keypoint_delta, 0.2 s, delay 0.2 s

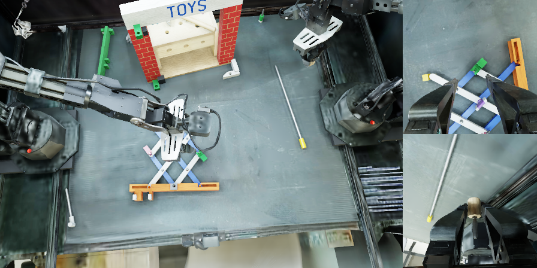R 313 716 465, 6 98 -20, 79 8 61, 18. L -30 719 222, 49 87 -4, -9 0 -100, 38. Camera 818, -1 95 32, 100 1 0

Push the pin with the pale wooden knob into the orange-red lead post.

R506498456453500554426501541 L500500500499500496500500505
